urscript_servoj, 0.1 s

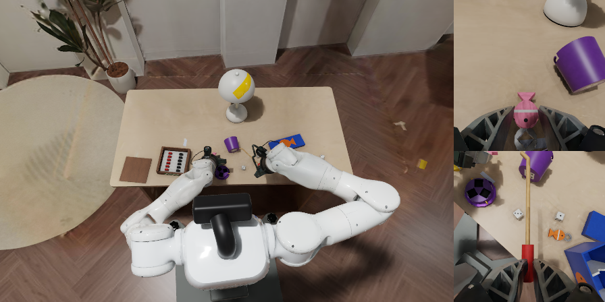R joints -16 -16 1 -129 103 58 -34, 366 -182 156, 33 15 -93, 62 -78 10, 12. L joints 67 -65 -38 -99 -76 30 55, 481 30 43, 65 -18 -74, -10 -98 15, 25. Camera -133 0 1251, 47 -3 -88, -6 -100 0
servoj([-0.2795, -0.2832, 0.0259, -2.2437, 1.8027, 1.0054, -0.5861]) # right
rq_move(218) # right
servoj([1.1676, -1.1328, -0.6651, -1.7361, -1.3351, 0.5207, 0.9522]) # left
rq_move(179) # left

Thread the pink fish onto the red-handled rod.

servoj([-0.1863, -0.2832, -0.0739, -2.2438, 1.8082, 0.9820, -0.5760]) # right
rq_move(255) # right
servoj([1.1418, -1.2060, -0.7743, -1.7142, -1.5203, 0.5792, 1.0648]) # left
rq_move(211) # left
